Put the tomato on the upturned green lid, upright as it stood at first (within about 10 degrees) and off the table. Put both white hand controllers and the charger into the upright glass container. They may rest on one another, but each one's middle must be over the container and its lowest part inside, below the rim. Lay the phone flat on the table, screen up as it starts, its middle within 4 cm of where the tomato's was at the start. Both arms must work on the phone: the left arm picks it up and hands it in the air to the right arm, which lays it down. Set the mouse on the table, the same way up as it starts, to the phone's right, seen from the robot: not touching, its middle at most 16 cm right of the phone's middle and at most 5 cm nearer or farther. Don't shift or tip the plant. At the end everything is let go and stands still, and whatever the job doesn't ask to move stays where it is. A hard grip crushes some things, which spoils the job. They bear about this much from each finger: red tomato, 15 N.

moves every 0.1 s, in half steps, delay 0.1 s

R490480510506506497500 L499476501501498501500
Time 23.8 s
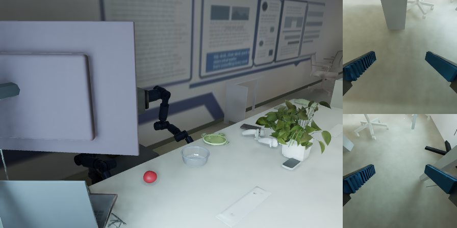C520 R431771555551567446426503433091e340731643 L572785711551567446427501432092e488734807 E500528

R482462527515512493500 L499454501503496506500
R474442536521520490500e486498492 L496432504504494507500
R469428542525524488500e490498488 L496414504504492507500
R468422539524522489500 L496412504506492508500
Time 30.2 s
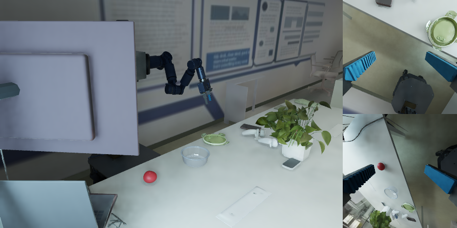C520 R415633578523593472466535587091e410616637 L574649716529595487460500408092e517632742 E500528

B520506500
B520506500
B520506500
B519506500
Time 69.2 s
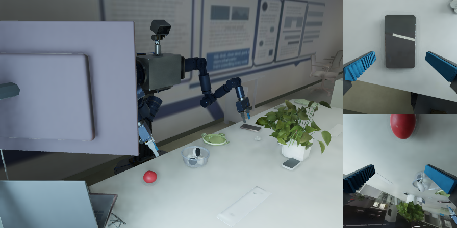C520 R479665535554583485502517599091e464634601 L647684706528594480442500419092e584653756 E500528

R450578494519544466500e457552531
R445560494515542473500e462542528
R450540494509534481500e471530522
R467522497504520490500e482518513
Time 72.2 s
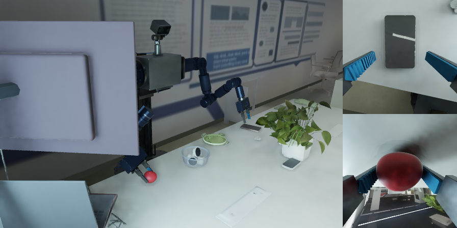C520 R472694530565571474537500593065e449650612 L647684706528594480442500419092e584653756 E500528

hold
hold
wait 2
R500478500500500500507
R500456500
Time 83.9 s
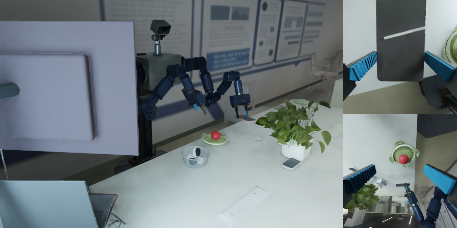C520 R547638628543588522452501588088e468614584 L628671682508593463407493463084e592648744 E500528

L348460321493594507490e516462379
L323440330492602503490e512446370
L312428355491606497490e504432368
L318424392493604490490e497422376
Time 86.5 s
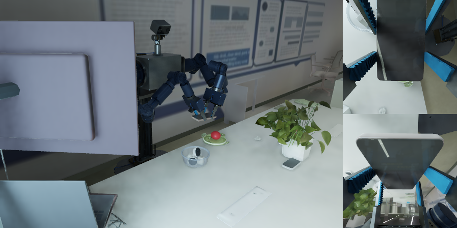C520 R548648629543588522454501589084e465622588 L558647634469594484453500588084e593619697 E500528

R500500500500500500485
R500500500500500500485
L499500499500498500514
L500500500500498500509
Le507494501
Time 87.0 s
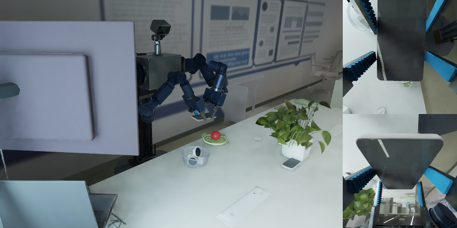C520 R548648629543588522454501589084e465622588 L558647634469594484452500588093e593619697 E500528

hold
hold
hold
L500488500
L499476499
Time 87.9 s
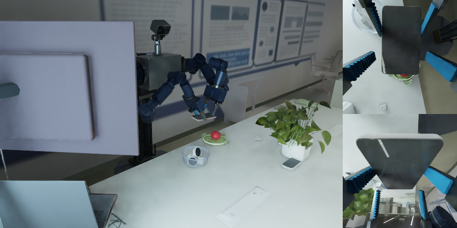C520 R548648629543588522454501589084e465622588 L559641635470594483453500588092e596614696 E500528

Re500506508 L513476507e526470505
Re499506510 L513476507
L510480504
L513482507
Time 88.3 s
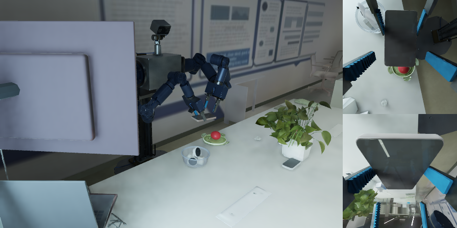C520 R548649629543588522455500589084e465623589 L562636636469594483453500588092e599610697 E500528

L517482511
L519482509e524476509
L517484508e526474511
L516484507
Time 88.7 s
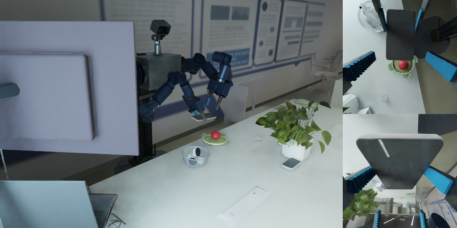C520 R548649629543588522455500589084e465623589 L565632638469594483453500588092e602607698 E500528

L513486507
L510488507
R500480500 L530472518
R500460500 L550456526
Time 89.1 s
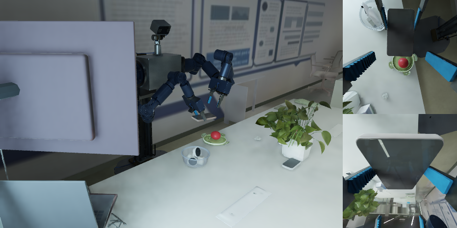C520 R548647629543588521454501589084e466622589 L569628640469594483453500588092e605604699 E500528

R501472501 L532472516
R501492501 L507494504e513486510
Le509490505
hold
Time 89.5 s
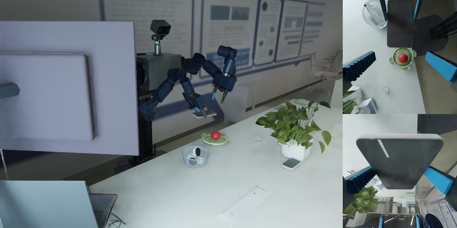C520 R548644629543588521454501589084e467620589 L574625643470594483453500588092e608601701 E500528

hold
hold
R500500494501502499490e496508499
R504498476506504494490e484522496
R504496449512510490490e472538495
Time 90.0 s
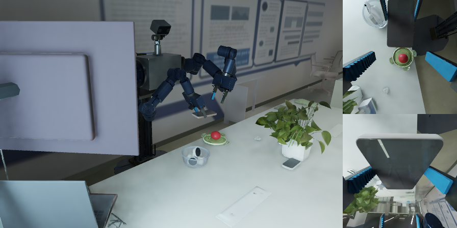C520 R548643627545586523455500590084e465623589 L574625643470594483453500588092e608601702 E500528

R499502419515516487490e459556497
R490514388515524487490e445566500
R474530356515532487490e432574505
R449552330512538490490e420578512
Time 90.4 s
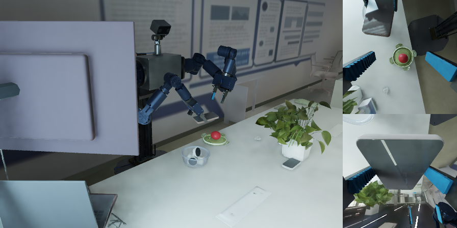C520 R546645603558578523471493595084e454636589 L574625643470594483453500588092e608601702 E500528

R415576311508546494490e411578518
R376598305504550501490e403574526
R340612312500552508490e402564534
R311616331498552514490e402554536
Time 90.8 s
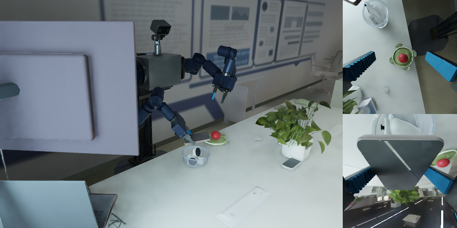C520 R520665561564577503507490599084e435651594 L574625643470594483452500588092e608601702 E500528

R291612359498548520490e406542538
R291596392496542521490e417532537
R311576423495534523490e430522533
R353552451496524518490e450514524
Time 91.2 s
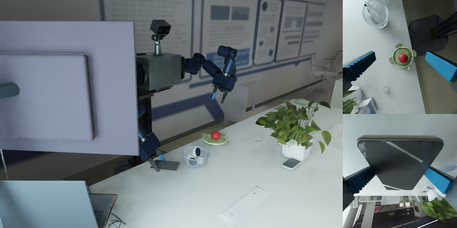C520 R481684538551585484537496593084e419658601 L574625643470594483453500588092e608601702 E500528

R413528475499514510490e471506516
R469510492499506504490e489502506
R496500499
hold
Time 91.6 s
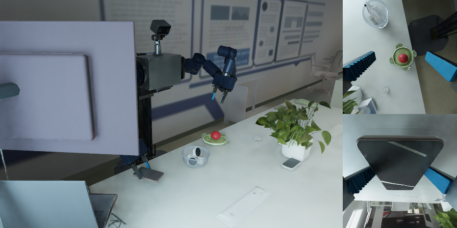C520 R465690533543588478545500589084e412660604 L574625642470594483453500588092e608601702 E500528

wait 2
R500510500
R500522500
R500524500
R500522500
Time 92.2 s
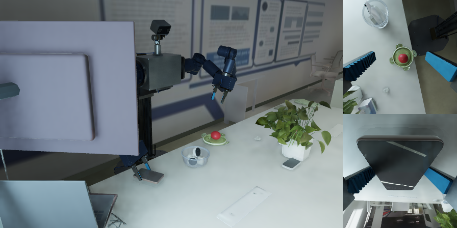C520 R465693532543587477545501589084e411660605 L574625642470594483453500588092e608601702 E500528

R500518500
R500514500
R500506500500500500514
R500500500500500500509
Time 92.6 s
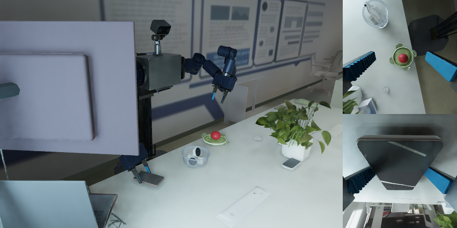C520 R465696533543588477545501589090e410661607 L574625642470594483453500588092e608601702 E500528

hold
hold
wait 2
R500480500
R500462500
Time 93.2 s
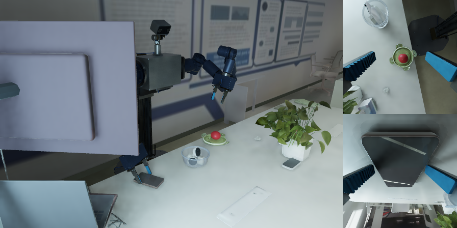C520 R465694533543588478545501589093e411660604 L574625642470594483453500588092e608601702 E500528

R489442495500486503500
R477426489500472508500
R458428477499468510500
R445436470497466511500
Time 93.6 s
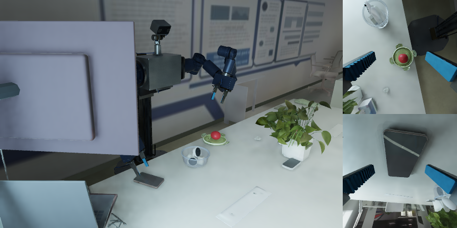C520 R460680531542590485529503596093e411656591 L574625643470594483453500588092e608601702 E500528

R440440468499466513500
R437444468499466513500
R464468480500482506500e468472450
R491490495e478492488
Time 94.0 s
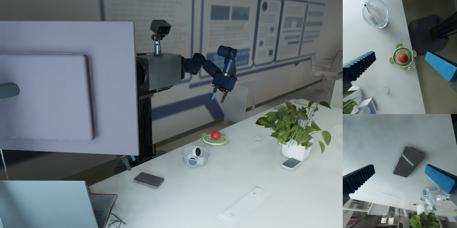C520 R449671525537593493508505600093e407650575 L574625643470594483453500588092e608601702 E500528

hold
hold
hold
R500502497499498501500e496498499
R498504490496488504500e490492490
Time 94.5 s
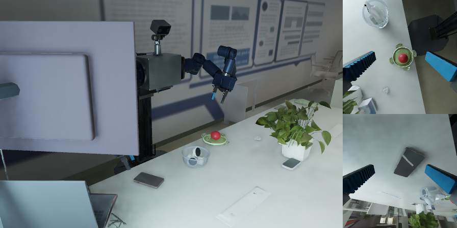C520 R449670525537593493506505600093e404648572 L574625643470594483453500588092e608601702 E500528

R497506480496478507500e482484478
R491508472496472510500e475474465
R482510464495466514500e466466460
R471516458496462516500e459458456
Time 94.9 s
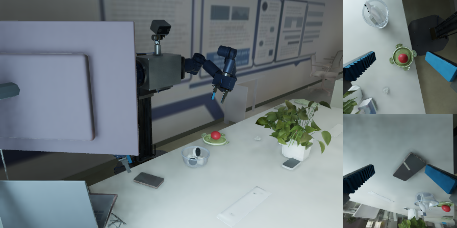C520 R447673519530595498484508598093e399643567 L574625643470594483453500588092e608601702 E500528

R458520454498460514500e454452456
R441522452500464514500e449444457
R424522450503468514500e447438460
R407518447506472511500e445434465
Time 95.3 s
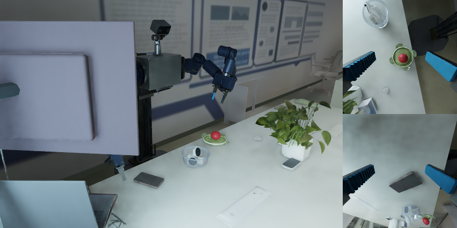C520 R435678509518598505454504589093e388631558 L574625643470594483453500588092e608601702 E500528

R394514449506480508500e444434472
R384510451506486506500e444436480
R377506455503492503500e446438487
R376498459e448444494
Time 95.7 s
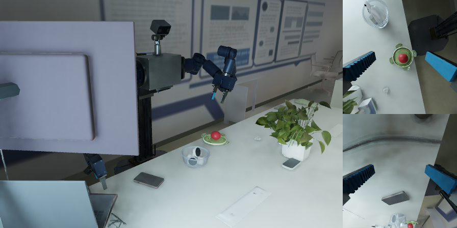C520 R410681499513598511442498582093e377618553 L574625643470594483453500588092e608601702 E500528

R380496466e455448498
R392494474e462454500
R409490480497504497500e469464504
R433490486e476476505
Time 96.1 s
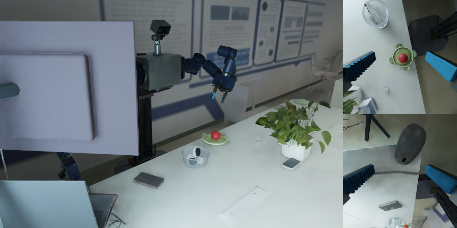C520 R386680493514598511443499582093e369609553 L574625643470594483453500588092e608601702 E500528

R460494492e486486503
R486498498e493496502
hold
hold
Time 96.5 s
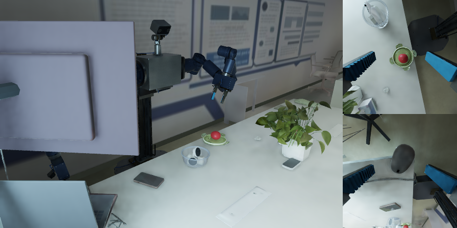C520 R381679492514598510444500583093e365606554 L574625642470594483453500588092e608601702 E500528

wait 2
R500510506499512501500
R499518510499526501500
R497524511500526500495
R500526508500526500495
R500526506500526500500
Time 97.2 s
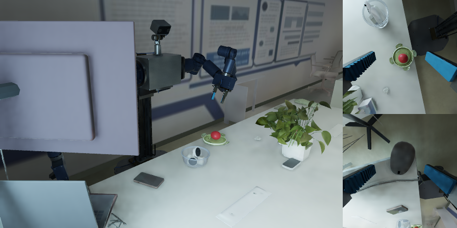C520 R382684494515599506462500592089e361608557 L574625643470594483453500588092e608601702 E500528

R500526506500526500500
R500524506500526500500
R500526506500526500500
R502526504500514500500
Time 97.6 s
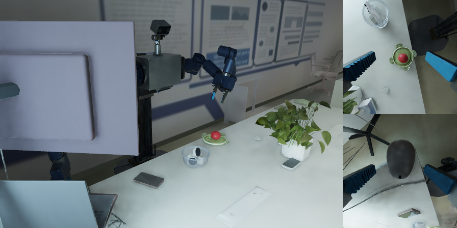C520 R382689495517599503482500598089e358610560 L574625643470594483453500588092e608601702 E500528

R501526501
R503526500
R503526503
R503520503
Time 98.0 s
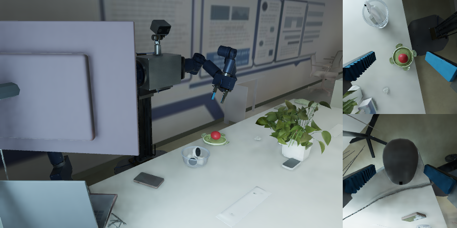C520 R382695495517599502483501599089e358611561 L574625643470594483453500588092e608601702 E500528

R501514501
R500508500500500500460
R500502500500500500460
R500500500500500500477
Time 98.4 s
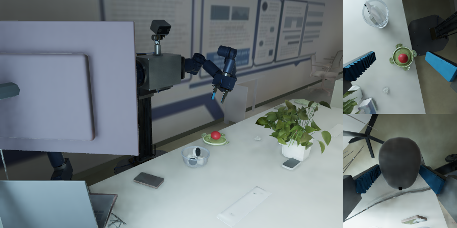C520 R382697495517599502484501599061e359612561 L574625643470594483453500588092e608601702 E500528

R500500500500500500485
R500500500500500500485
R500500500500500500485
R500480500
R500460500
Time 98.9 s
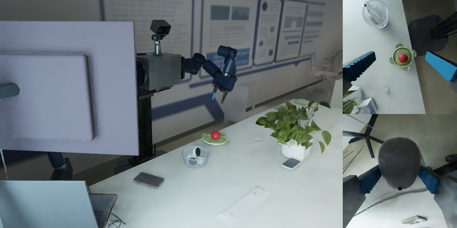C520 R382695495517599503483500599061e358611561 L574625643470594483453500588092e608601702 E500528

R511440503500514500490
R523424505500526500490
R540430510500530500490
R556438514500534500490
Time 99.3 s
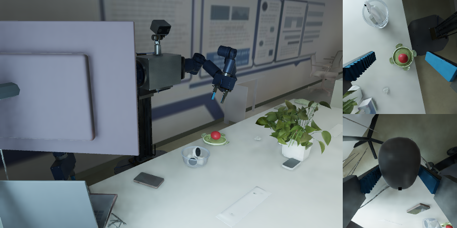C520 R388681496517599499501501600061e355607562 L574625643470594483453500588092e608601702 E500528

R560444515500534500490
R563446515500536500490
R536470509499518501490
R507492501
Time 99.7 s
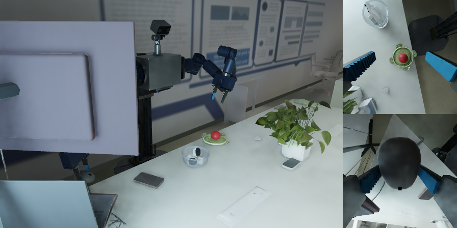C520 R400671499517598495524501597061e354606562 L574625643470594483453500588092e608601702 E500528

hold
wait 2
R511510503500502500490e508510497
R543532507503506503490e529536489
R582554515504510504490e559564484
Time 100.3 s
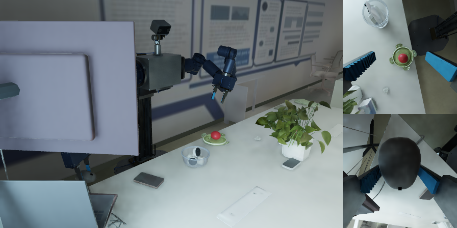C520 R403674500515599496526500597061e358610561 L574625642470594483453500588092e608601702 E500528

R617562522503512503490e579584487
R638562532500516500490e596590495
R645552536499518499490e603588504
R638538537497518497490e601574510
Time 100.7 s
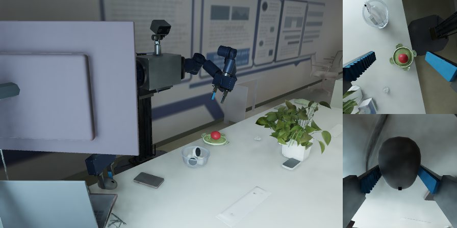C520 R431687506513599494539500592061e374626560 L574625642470594483453500588092e608601702 E500528

R614520534497516494490e582554515
R567508522498508496490e550532511
R524504509e520510505
R504500501
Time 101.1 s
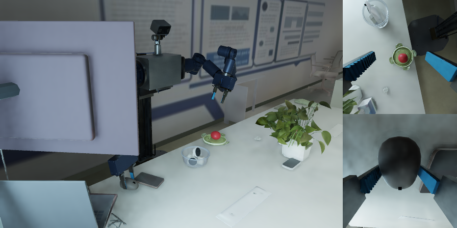C520 R448690511516598492545500589061e388635561 L574625643470594483452500588092e608601702 E500528

hold
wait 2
R501510499
R500520500
R500522500
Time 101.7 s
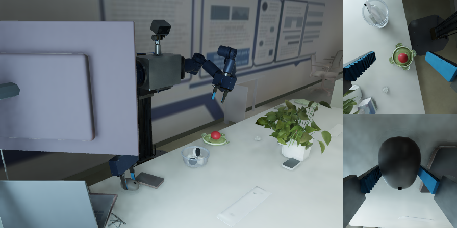C520 R448691510516598491546501589061e388636562 L574625643470594483452500588092e608601702 E500528

R500522500
R500518500
R500514500
R500506500500500500519
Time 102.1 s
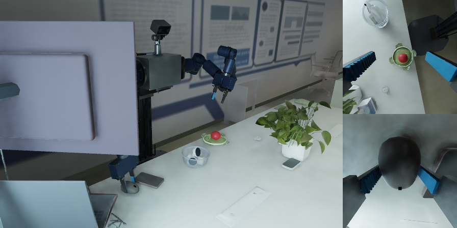C520 R448695510516598491546501589061e388637563 L574625643470594483452500588092e608601702 E500528

R500500500500500500519
R501500501500500500507
hold
hold
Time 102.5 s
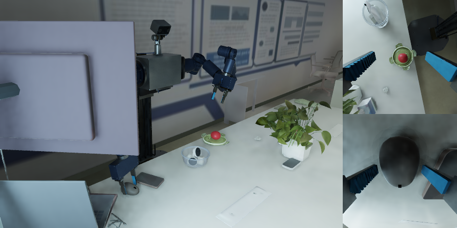C520 R448695510516598491546500589080e388636563 L574625643470594483452500588092e608601702 E500528

hold
R500482500
R500462500
R497438503497500497500
R493422507497500494500
R476428522497500492512
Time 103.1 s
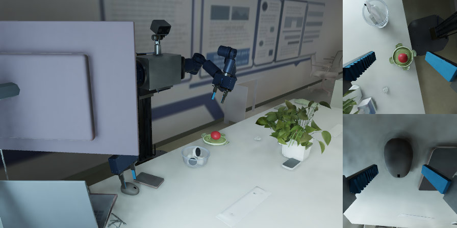C520 R447683511517598490545501589080e385635562 L574625643470594483452500588092e608601702 E500528

R465434536494500489512
R458442543494500489500
R454446545496500490500
R453448546496500490500
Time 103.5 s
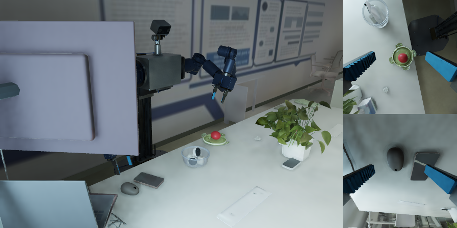C520 R439670520526596486545500589092e375634566 L574625643470594483452500588092e608601702 E500528

R454448548494500489500
R472474529497500494500
R492496506
hold
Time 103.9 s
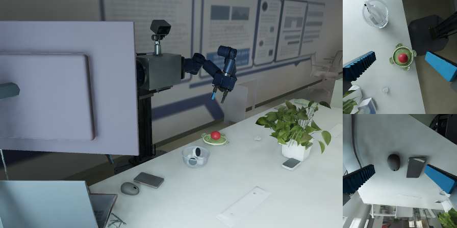C520 R432663526530594484546501589092e366633570 L574625643470594483453500588092e608601702 E500528

hold
hold
hold
hold
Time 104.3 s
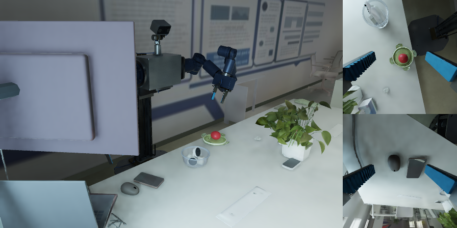C520 R432663526530594484546501589092e366633571 L574625642470594483453500588092e608601702 E500528

hold
hold
hold
hold
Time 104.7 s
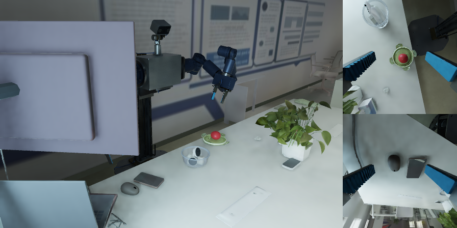C520 R432663526530594484546501589092e366633571 L574625642470594483453500588092e608601702 E500528

hold
hold
hold
hold
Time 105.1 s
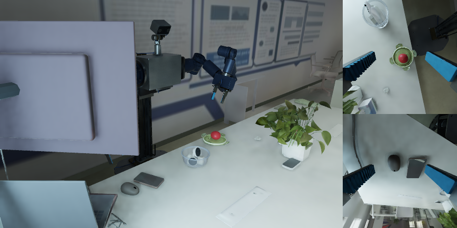C520 R432663526530594484546501589092e366633571 L574625642470594483453500588092e608601702 E500528

done
